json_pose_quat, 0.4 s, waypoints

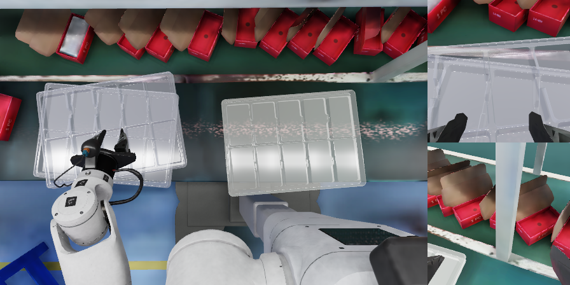R 257 -401 353, 75 32 -57, 38 -93 -2, 82. L 242 457 151, 73 4 -69, 6 -100 0, 50. Camera 156 194 870, 8 0 -100, -1 -100 0
{"right": {"position": [0.257, -0.401, 0.353], "rotation": [0.097, -0.872, -0.166, -0.451], "gripper": 0.082}, "left": {"position": [0.242, 0.457, 0.151], "rotation": [0.011, -0.918, -0.028, -0.396], "gripper": 0.050}}

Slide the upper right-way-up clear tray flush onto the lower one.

{"left": {"position": [0.216, 0.468, 0.106], "rotation": [0.030, -0.921, -0.074, -0.382], "gripper": 0.049}}
